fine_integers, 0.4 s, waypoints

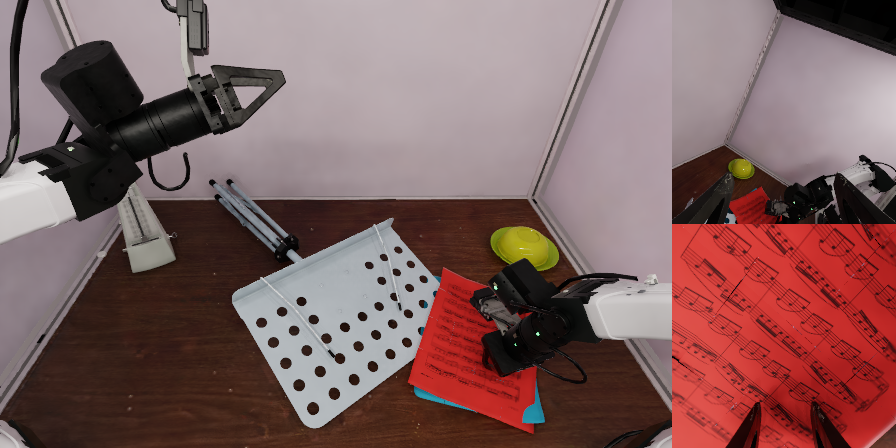R 225 -289 23, 28 10 -95, 31 -95 -1, 36. L 321 80 490, 37 -90 22, -87 -25 42, 75. Camera -163 0 661, 77 0 -63, 0 -100 0
22508,-28931,2302,-30120,-4831,-4634,3575,32066,8035,48984,13707,-5285,12567,7534

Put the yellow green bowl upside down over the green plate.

22773,-28621,1376,-30144,-4850,-4553,3462,32079,8017,48958,13727,-5265,12583,7580
